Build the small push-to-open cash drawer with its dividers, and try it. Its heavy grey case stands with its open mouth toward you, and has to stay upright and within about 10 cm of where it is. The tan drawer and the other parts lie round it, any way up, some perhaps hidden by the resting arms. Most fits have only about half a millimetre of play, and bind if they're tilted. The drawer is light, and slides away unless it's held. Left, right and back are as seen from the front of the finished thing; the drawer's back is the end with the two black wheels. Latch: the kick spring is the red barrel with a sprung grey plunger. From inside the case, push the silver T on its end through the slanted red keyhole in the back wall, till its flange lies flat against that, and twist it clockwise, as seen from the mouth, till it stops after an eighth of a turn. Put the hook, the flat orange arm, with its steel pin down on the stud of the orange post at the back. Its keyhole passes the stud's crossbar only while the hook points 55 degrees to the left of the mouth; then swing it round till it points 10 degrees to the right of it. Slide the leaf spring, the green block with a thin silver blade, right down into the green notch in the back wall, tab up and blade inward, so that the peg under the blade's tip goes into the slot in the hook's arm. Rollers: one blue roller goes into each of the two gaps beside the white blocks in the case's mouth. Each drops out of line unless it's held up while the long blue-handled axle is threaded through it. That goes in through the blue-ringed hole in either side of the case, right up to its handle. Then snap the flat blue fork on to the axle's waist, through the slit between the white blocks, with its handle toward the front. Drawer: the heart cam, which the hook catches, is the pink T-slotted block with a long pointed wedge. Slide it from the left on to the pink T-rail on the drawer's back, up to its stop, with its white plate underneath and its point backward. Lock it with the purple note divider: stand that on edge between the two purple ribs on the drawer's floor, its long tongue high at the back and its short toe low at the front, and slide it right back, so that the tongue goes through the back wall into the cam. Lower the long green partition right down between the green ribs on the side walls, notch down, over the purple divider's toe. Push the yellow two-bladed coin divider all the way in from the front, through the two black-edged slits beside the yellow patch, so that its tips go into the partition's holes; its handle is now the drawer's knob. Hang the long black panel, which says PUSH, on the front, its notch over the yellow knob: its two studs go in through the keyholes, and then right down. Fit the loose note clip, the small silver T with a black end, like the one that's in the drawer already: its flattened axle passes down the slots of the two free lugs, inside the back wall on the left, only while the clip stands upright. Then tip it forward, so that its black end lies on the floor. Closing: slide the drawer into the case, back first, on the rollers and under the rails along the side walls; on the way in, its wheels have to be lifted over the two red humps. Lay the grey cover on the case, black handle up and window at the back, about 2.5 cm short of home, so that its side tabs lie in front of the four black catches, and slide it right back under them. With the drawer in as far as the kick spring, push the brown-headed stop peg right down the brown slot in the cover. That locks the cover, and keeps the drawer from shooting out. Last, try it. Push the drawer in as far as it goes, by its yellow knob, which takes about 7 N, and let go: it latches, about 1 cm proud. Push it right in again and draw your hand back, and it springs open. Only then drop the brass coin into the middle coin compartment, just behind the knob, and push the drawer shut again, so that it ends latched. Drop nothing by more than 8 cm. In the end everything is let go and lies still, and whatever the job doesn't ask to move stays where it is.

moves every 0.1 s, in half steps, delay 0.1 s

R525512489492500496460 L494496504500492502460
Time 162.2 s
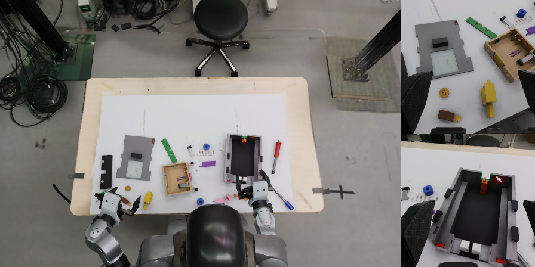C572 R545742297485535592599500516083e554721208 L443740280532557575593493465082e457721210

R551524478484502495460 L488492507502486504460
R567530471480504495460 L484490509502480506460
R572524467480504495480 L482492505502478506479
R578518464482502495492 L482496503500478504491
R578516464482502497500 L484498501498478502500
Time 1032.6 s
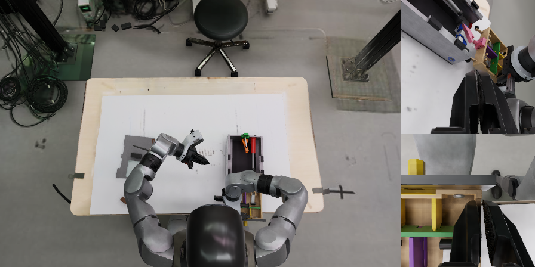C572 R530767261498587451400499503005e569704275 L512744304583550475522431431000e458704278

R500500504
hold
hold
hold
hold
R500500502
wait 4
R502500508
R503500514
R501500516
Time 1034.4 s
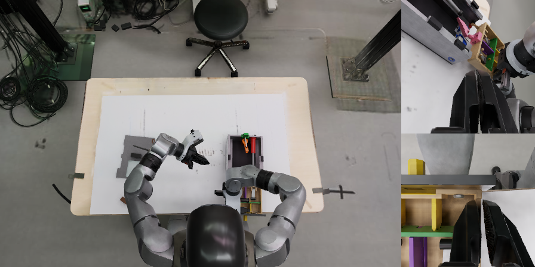C572 R531767266497587451400499504005e567704276 L512744304583550475522431431000e458704278

R501500514
R501502512
R500500506
hold
hold
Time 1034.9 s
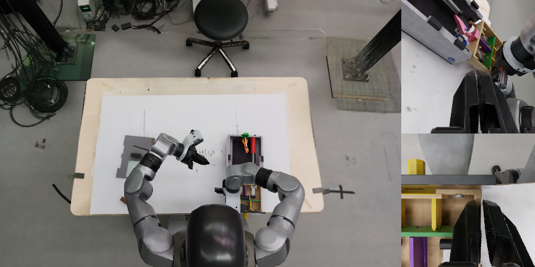C572 R531767268497587451400499504005e566704277 L512744304583550475522431431000e458704278

hold
R500504500
R500508500
R500512502
R502514500
R502512498
R502508496
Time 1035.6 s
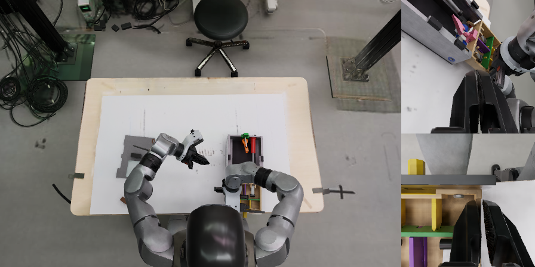C572 R530768269497587451400499504005e566704277 L512744304583550475522431431000e458704278

R504506496
R502504496
R502504494
R502504494
R502504494
R502504494
R502504496
R502504496
R502504496
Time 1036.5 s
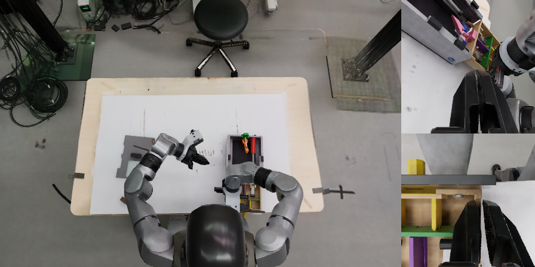C572 R530768269497587451400499504005e565704277 L512744304583550475522431431000e458704278

R502504496
R502504496
R502502496
R502502496
R502502496
R502502496
R502502496
R502502496
R502502498
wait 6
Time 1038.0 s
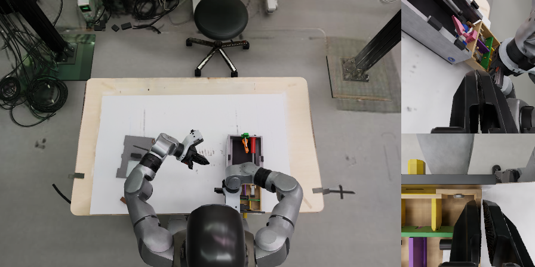C572 R531769268498587451400499503005e565705277 L512744304583550475522431431000e458704278

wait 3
R500500506
R501500512
R501500518
R501498520498500500495
R499496522
R499496522
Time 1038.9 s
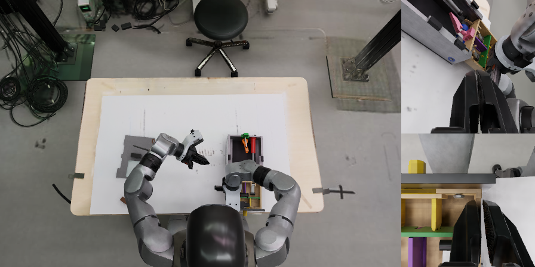C572 R531769271498587450400499503005e564705277 L512744304583550475522431431000e458704278

R499496516
R499496514
R499496518
R499496516
R499496512
